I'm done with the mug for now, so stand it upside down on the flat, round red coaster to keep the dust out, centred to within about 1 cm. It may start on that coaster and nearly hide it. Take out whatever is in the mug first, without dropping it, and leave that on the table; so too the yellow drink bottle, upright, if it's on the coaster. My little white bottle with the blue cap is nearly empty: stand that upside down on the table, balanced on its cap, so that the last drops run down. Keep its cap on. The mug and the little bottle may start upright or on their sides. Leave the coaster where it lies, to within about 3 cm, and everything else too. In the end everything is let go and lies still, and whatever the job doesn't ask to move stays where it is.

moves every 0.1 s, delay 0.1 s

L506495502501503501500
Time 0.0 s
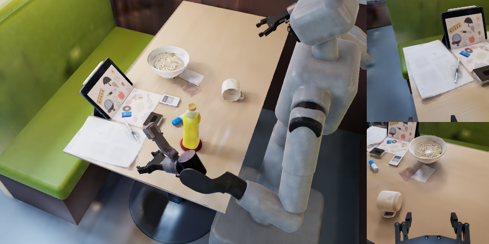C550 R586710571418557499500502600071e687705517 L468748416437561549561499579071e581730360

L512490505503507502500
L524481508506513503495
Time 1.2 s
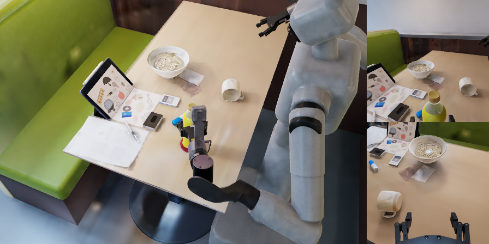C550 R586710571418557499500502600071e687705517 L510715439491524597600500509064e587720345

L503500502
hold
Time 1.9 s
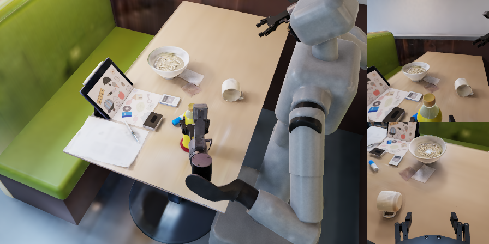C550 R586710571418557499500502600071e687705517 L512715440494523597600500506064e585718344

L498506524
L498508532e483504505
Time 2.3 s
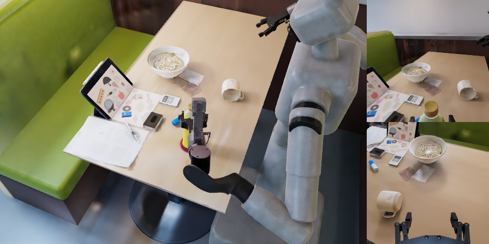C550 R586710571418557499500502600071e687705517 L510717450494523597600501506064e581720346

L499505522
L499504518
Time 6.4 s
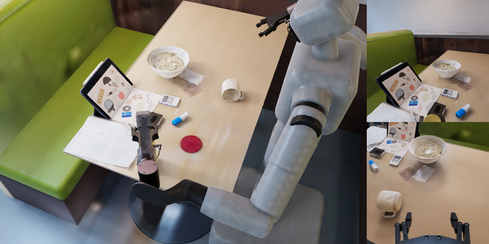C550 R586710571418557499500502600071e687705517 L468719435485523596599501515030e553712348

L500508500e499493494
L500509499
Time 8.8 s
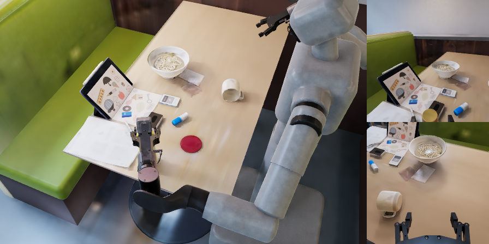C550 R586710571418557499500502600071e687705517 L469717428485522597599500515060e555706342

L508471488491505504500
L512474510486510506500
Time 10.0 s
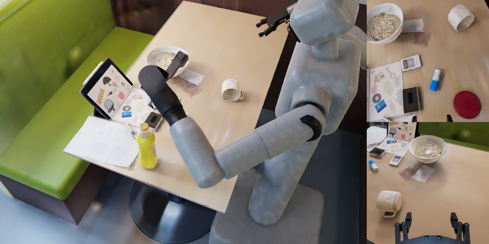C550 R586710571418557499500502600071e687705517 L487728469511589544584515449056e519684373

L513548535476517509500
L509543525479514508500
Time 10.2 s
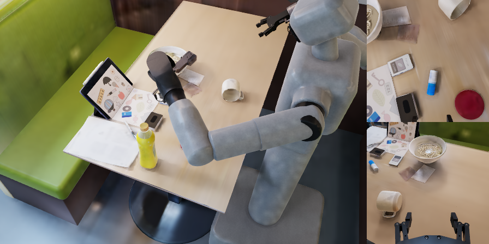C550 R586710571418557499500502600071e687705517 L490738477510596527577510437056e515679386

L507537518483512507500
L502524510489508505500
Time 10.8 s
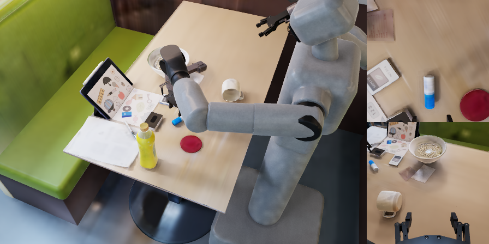C550 R586710571418557499500502600071e687705517 L493752484505600503566499425056e515673407

hold
hold
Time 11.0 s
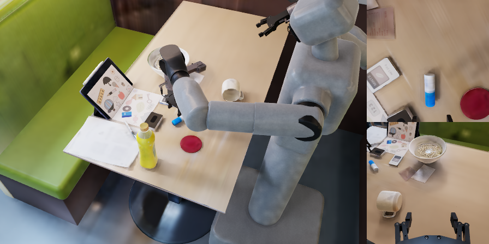C550 R586710571418557499500502600071e687705517 L492752483504600503566500425056e515673407

hold
hold
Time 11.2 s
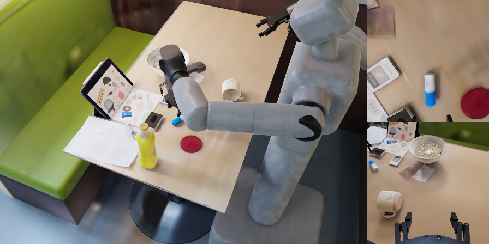C550 R586710571418557499500502600071e687705517 L492752483504600503566500425056e515673407

L501506501
L501513501
L503526500
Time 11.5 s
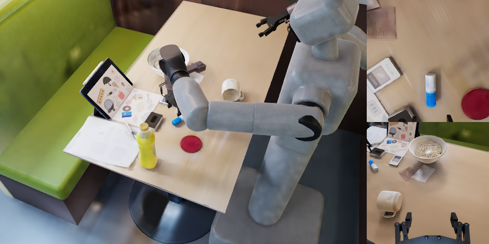C550 R586710571418557499500502600071e687705517 L492753484504600504566500425056e515673408

L503535500500501500500e502505508
L504535499e502503509
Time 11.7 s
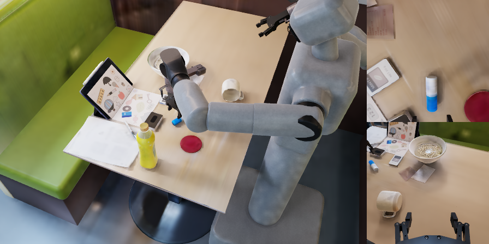C550 R586710571418557499500502600071e687705517 L493758485504600504566500425056e515675409

L499529497
L500523499
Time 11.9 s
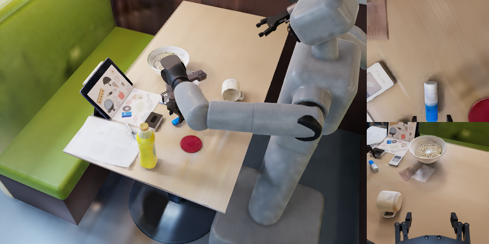C550 R586710571418557499500502600071e687705517 L493765485504600504565501424056e516676410

L502521499
L501512499
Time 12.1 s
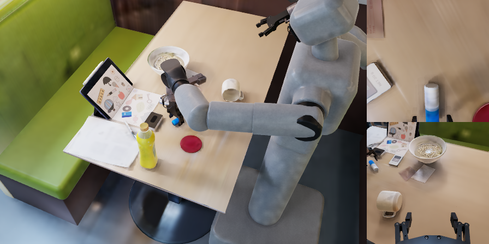C550 R586710571418557499500502600071e687705517 L493769485504600504565500424056e516678411

L501506499e501496505
L500503500499500501460e500494504
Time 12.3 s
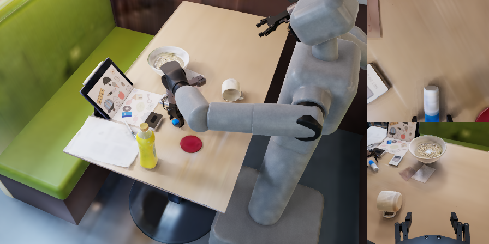C550 R586710571418557499500502600071e687705517 L494771485505600504565500424056e516678412

L498501499499500501460
L499500499500500500469
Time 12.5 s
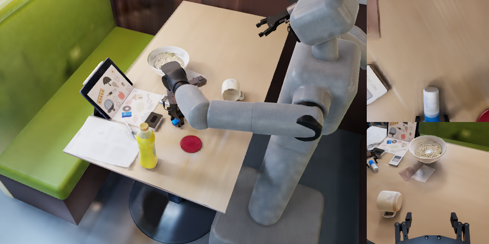C550 R586710571418557499500502600071e687705517 L494772485504600503565500424035e516677413

L499500499500500500487
L500500499500500500488
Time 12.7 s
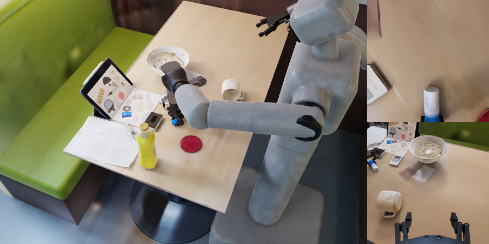C550 R586710571418557499500502600071e687705517 L494772485504600503565500424025e516677413

L500500499500500500488
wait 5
R499500499 L500494500
R499499499 L501489501
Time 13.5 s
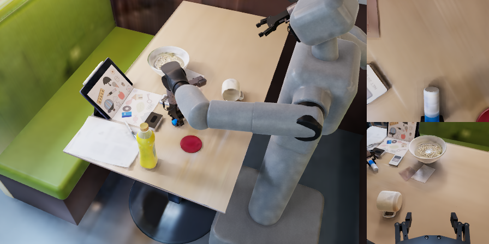C550 R586710571418557499500502600071e687705517 L494771484504600503565500424025e516677412

R491500492497499503495e505493499 L506478508504498497490
R483501486494498506495e504495498 L511469515508497494490
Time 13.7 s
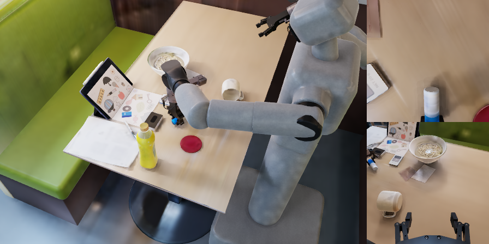C550 R585710571417556498499503600070e687704517 L494769485505600504565500424025e516676412

R473509475491497509492 L517461525514495490490
R463511468488496512495 L525459534517493487490e496492485
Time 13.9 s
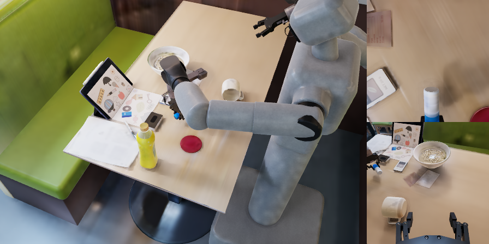C550 R581710567415552494498508600066e687704516 L497762489510599511568502426025e515674409

R455514462485495515493 L531461542520491484490e498501487
R450517460484494517495 L534465546522491484490
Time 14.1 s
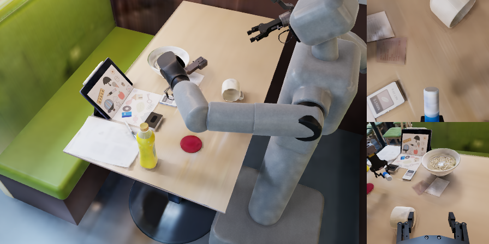C550 R573713560411543487494516598062e684709515 L503754496519595525572504431025e515674406

R448518458484494518493 L537468547522491483490
R447518460483494517495 L540470547522492482490
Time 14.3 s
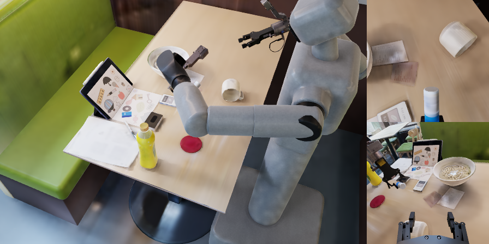C550 R563717552407530480487526596059e680715512 L510746506527587542577506437025e515676404

R451515465484495515500 L536472543520492483490
R455512470486496514500 L532475538518493485490
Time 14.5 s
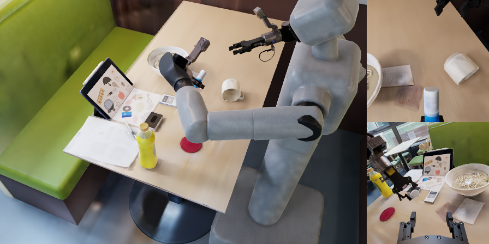C550 R553720544405516473480535592055e674721510 L517740516534575557582506443025e515682403

R465508478490497511500 L524481528514495489490
R474505485493497508500e482512501 L519487520510497491490e508524502
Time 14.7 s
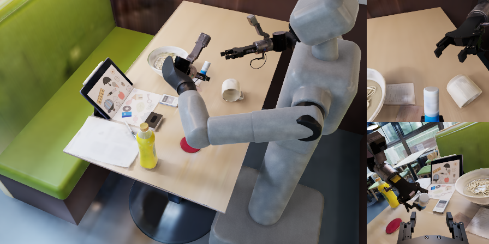C550 R545723539405505470474541588055e669726508 L523735523537564567585505448025e517687402

R487502493496498504500e492505503 L510493511505498495490e505515502
R496501498 L505497505
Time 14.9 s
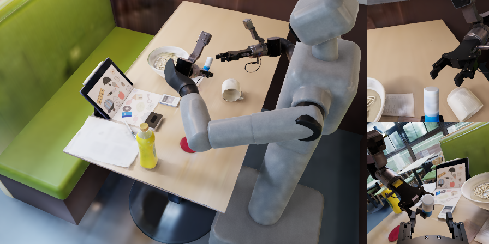C550 R540723536405499468471543585055e666728508 L525733527539559571586504450025e518690402

L501499501
hold
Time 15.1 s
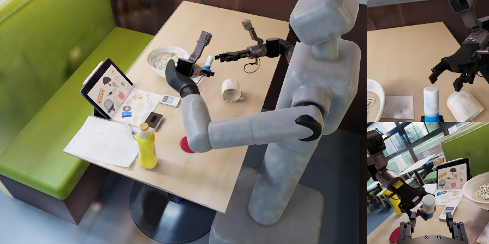C550 R540724536405499468470544585055e665728509 L526733527539558572587504450025e518691403

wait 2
R494501496
R488501493
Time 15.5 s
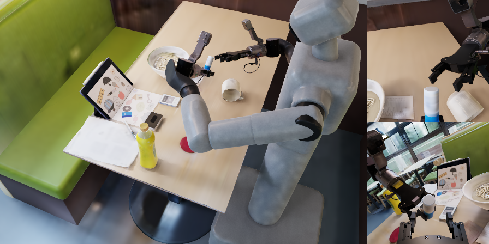C550 R539724536405499468470544585055e665728509 L526733527539558572587503450025e518692403

R481501490
R477501489
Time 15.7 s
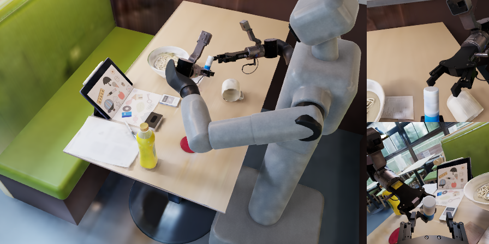C550 R537724534405499468471544585055e663729509 L526733527539558572587503450025e518692403

R478500490
R480499492
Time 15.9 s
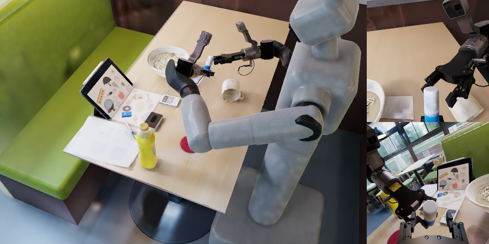C550 R532724532405499468471544585055e660731509 L526733527539557572587503450025e518692403

R487499495
R493499497
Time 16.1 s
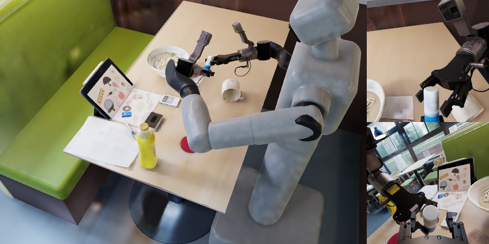C550 R529724531405499467470544585055e658732510 L526733527539557572587503450025e518692403

R497500499500500499460
R498500499500500499460
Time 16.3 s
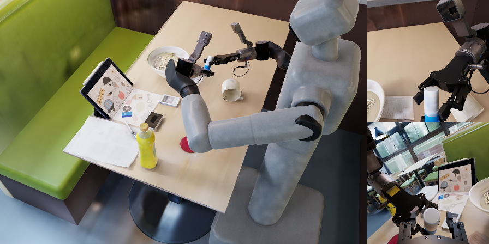C550 R528724530405499467470544585049e657732510 L526733527539557572587503450025e518692403

R499500499500500500469
R500500500500500500487
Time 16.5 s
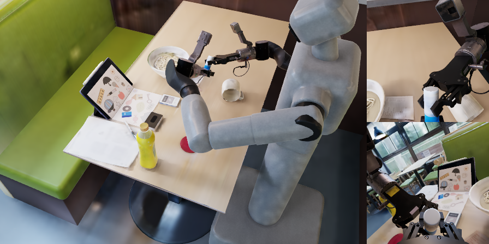C550 R527724530405499467471544585026e657732510 L526733527539557572587504450025e518692403

R500500500500500500487
R500500500500500500487
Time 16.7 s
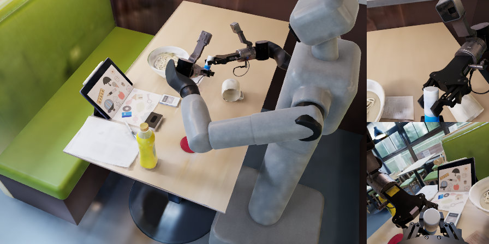C550 R527724530405499467471544585026e657732510 L526733527539557572587504450025e518692403

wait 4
L500500500500500500528
L500500500500500500528
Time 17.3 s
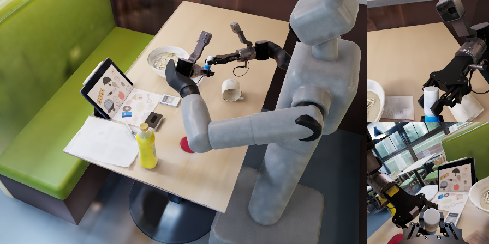C550 R527724530405499467471544585026e657732510 L526733527539557572587504450028e518692403

L500500500500500500521
L500500500500500500506
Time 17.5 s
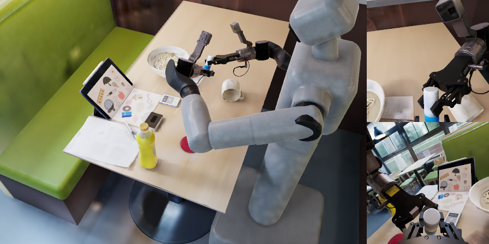C550 R527724530405499467471544585026e657732510 L526733527539557572587504450049e518692403

hold
hold
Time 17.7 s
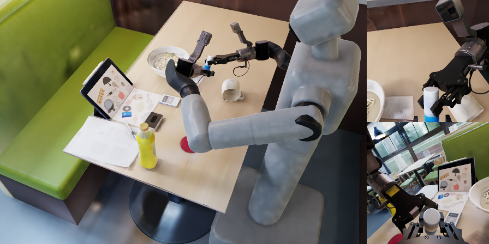C550 R527724530405499467471544585026e657732510 L526733527539557572587504450052e518692403

hold
L499499499
L498498497
R500501500 L495493490
